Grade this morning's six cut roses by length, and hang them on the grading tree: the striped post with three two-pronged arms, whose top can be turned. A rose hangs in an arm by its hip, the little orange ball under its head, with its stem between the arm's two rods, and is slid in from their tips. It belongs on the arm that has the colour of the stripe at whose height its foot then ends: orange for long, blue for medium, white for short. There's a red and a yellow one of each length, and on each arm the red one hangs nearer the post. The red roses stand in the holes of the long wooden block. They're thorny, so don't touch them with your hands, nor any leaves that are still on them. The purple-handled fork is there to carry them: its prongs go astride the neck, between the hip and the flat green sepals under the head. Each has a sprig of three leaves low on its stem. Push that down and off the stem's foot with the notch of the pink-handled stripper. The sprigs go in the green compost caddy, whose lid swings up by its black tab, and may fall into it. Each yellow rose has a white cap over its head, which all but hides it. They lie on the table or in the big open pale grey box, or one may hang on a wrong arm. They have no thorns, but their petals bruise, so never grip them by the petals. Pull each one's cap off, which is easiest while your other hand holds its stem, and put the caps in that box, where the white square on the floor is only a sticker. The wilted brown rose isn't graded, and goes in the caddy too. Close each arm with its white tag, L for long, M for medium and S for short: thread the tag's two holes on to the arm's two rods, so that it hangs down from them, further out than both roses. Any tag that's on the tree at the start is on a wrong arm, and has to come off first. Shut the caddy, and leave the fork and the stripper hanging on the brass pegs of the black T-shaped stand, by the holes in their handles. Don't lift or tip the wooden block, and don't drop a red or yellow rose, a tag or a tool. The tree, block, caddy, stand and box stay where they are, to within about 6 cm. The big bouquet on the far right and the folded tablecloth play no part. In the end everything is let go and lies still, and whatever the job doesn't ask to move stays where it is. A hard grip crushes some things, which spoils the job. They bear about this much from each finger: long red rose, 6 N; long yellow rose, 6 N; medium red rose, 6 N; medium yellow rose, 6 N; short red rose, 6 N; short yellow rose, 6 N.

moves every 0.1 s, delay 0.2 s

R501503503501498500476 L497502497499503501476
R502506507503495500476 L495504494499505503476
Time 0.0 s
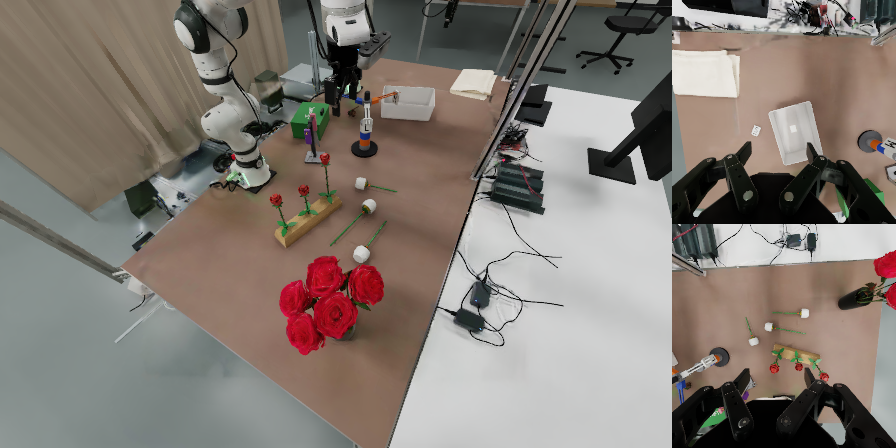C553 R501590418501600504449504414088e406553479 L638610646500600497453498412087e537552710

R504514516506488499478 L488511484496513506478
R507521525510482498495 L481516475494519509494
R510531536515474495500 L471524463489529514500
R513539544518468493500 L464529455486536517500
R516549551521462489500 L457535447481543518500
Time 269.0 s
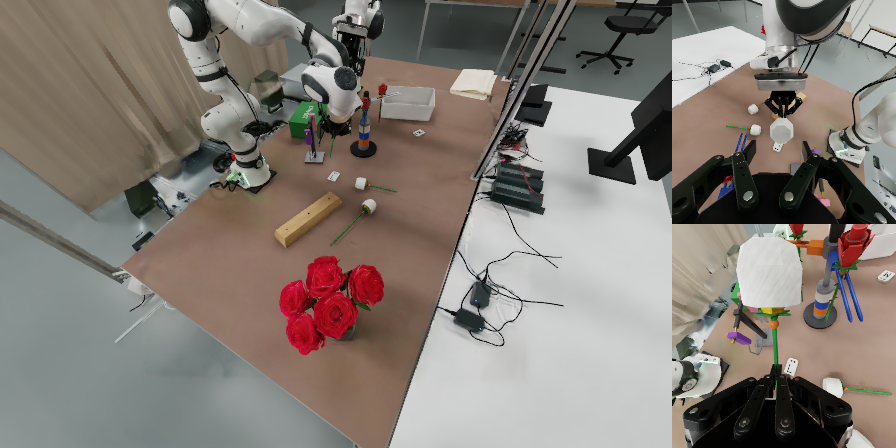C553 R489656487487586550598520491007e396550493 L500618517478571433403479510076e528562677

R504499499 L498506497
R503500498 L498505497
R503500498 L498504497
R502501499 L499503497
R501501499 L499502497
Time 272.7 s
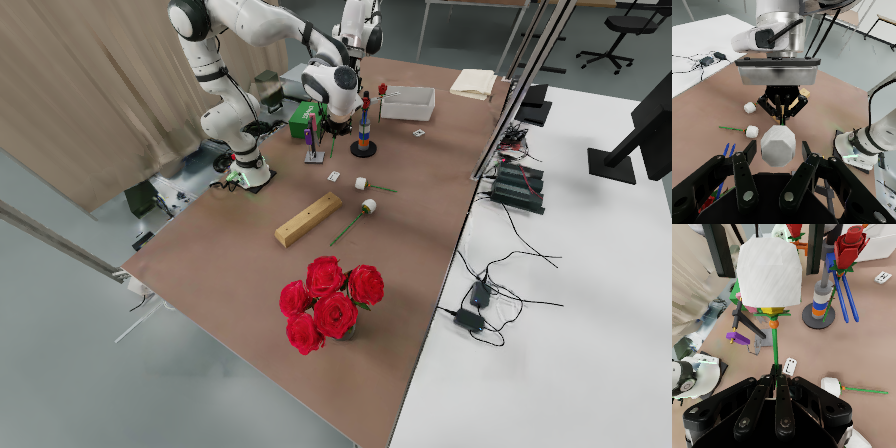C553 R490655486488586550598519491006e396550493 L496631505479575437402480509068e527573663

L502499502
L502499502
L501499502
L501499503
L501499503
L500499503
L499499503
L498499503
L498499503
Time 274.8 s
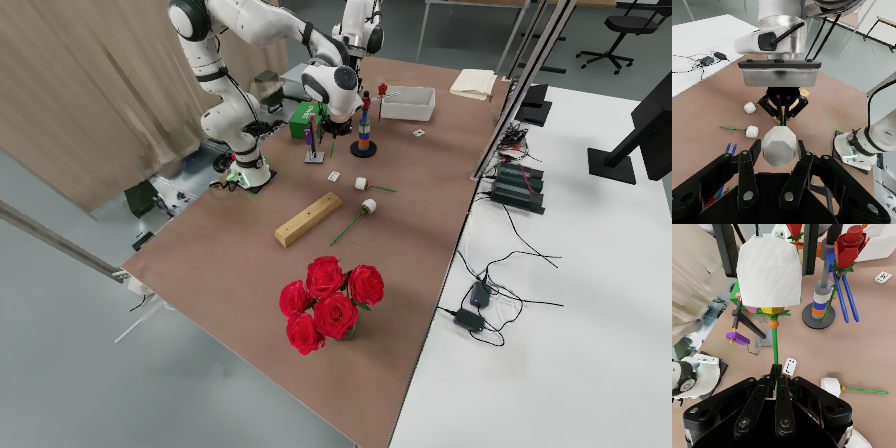C553 R490655486488586550598519491006e396550493 L497630505478574437403479509062e528573663

L499501502
L500501502
L500501502
hold
hold
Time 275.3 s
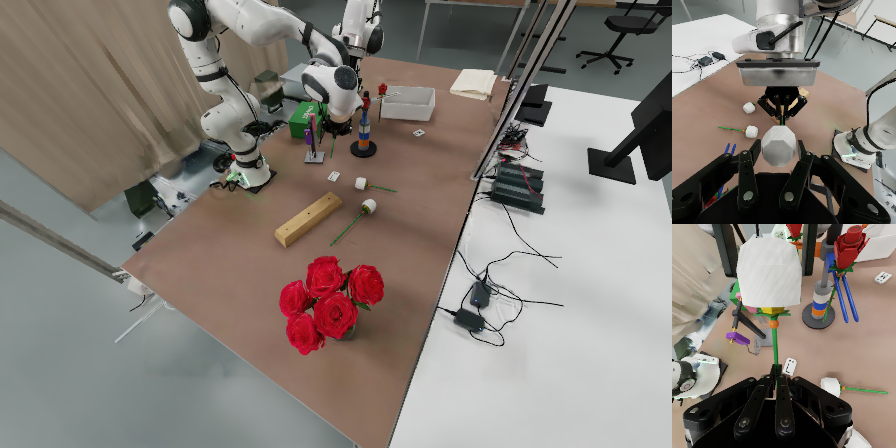C553 R490655486488586550598519491006e396550493 L497630505478574437403479510062e528573663

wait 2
L500500501499500500460
L500499501499500500460
L501499501499500500460
L500499500499500500460
L500499500499500500460
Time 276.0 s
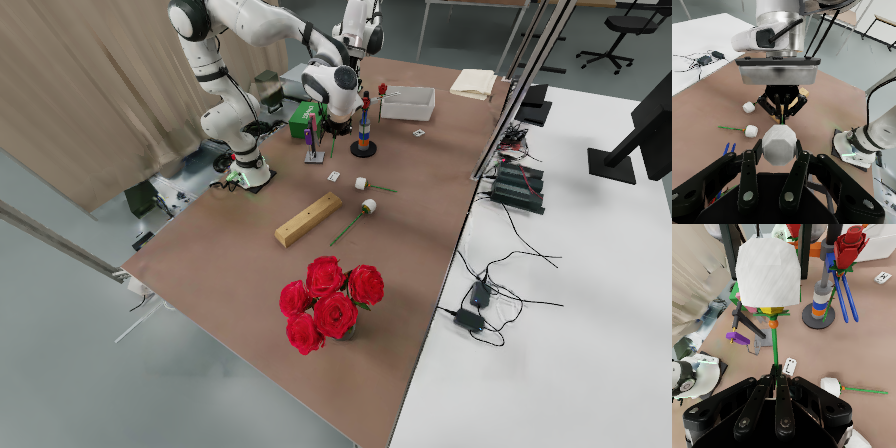C553 R490655486488586550598519491007e396550493 L497631505477574437403479510054e528573663

L500499500499500500460
hold
hold
hold
hold
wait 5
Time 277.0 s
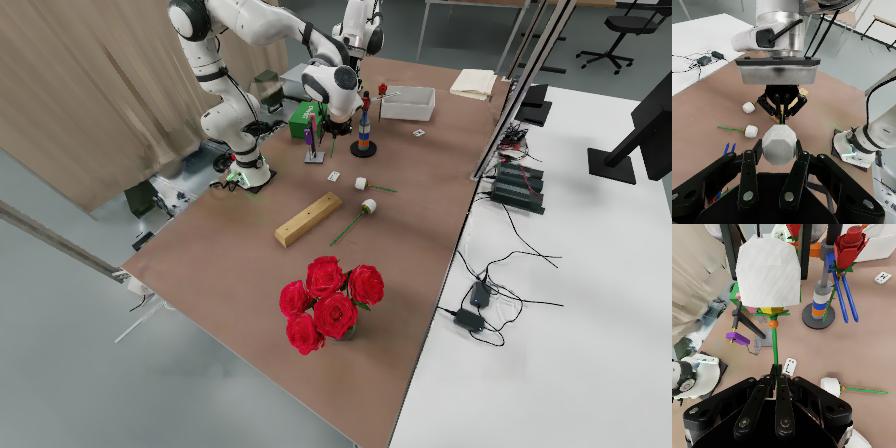C553 R490655486488586550598519491007e396550493 L497631505477574437403479510054e528573663

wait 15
L501498502
L502497502
L502495504
L503494504
L503493505
R499501499 L503493506
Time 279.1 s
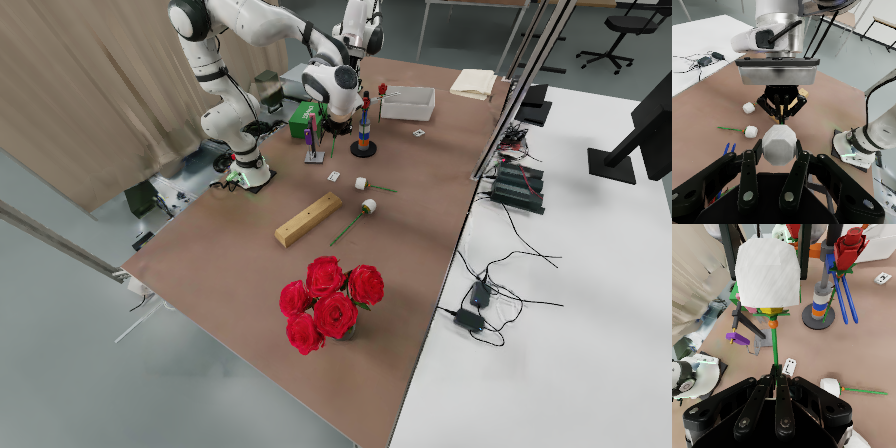C553 R490655487488586550598519491007e396550493 L497630505477574437403479510054e528572663

R499501499 L503492506
R499501499 L503492507
R499501499 L503492507
R499501499 L503495508
L503496508
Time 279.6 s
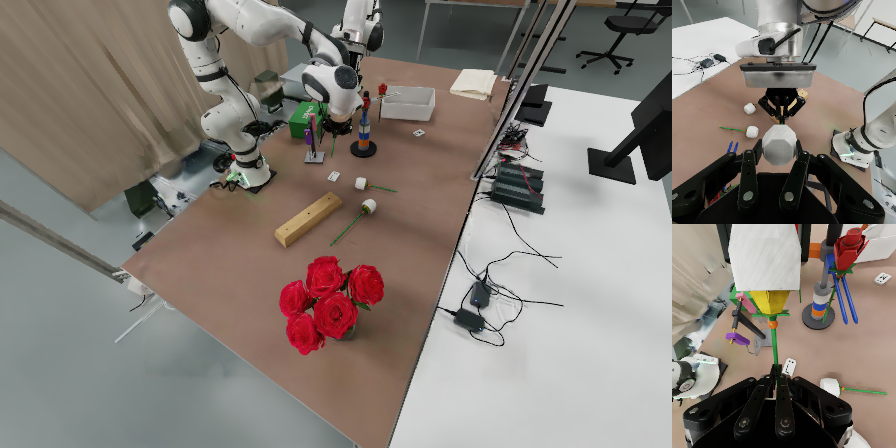C553 R490655487488586550598519491007e396550493 L497627507478573436403479510054e528571665

L504496509
L505491513
L507485518
L507486518
L506488518
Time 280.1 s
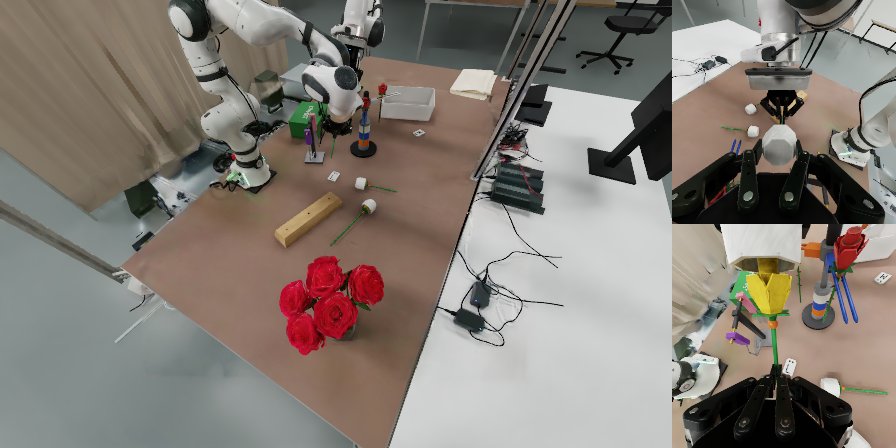C553 R490655486488586550598519491007e396550493 L498623510477573435403479510054e529568669

L504495513
L502501508
L501504504
L501505502
L501504501
